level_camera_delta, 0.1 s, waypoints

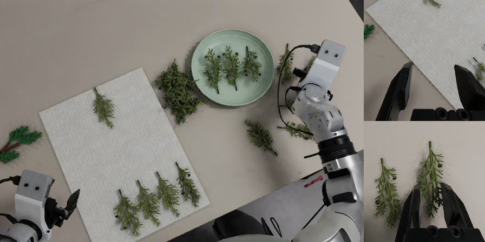R 306 893 394, 32 63 71, 91 0 -41, 23. L -234 838 117, 26 67 69, 94 -1 -34, 51. Camera 926, 0 96 29, 100 0 0

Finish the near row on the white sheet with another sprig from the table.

R493479500500499500477 L500500500501502500501
